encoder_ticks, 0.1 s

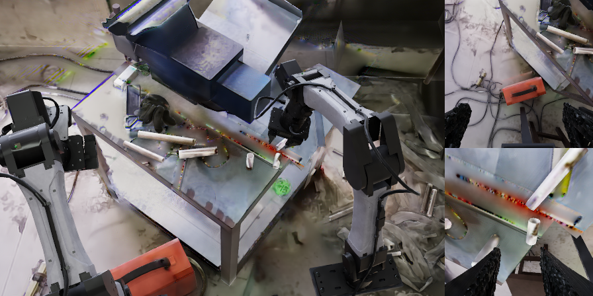R joints 12 111 88 -63 -12 34, 363 -168 82, 2 22 -97, -39 -90 -21, 43. L joints 12 76 98 -85 6 11, 269 321 301, 46 0 -89, -1 -100 -1, 94. Camera -249 88 1106, 51 -9 -85, -17 -98 0
2181,3309,3044,1332,1909,2438,43,2180,2913,3161,1085,2111,2170,94

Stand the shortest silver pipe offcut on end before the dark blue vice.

2176,3337,3052,1298,1900,2446,44,2180,2913,3161,1085,2111,2170,94
